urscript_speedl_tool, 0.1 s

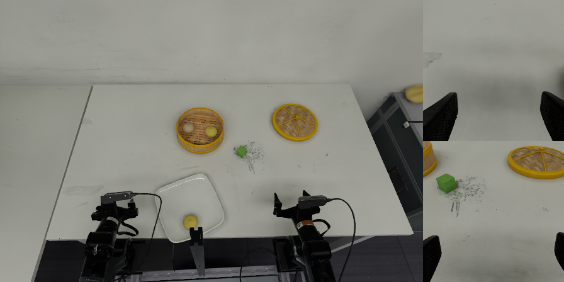R 295 862 319, -8 42 91, 100 -1 9, 100. L -309 878 292, -9 69 72, 99 1 11, 74. Camera 987, 1 84 54, 100 -1 0

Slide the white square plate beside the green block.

speedl(in_tool([0.000, 0.000, 0.000, 0.00, 0.00, 0.00]), a=5) # right
rq_move(0) # right
speedl(in_tool([-0.078, 0.082, 0.013, -0.29, -0.78, -0.44]), a=5) # left
rq_move(102) # left
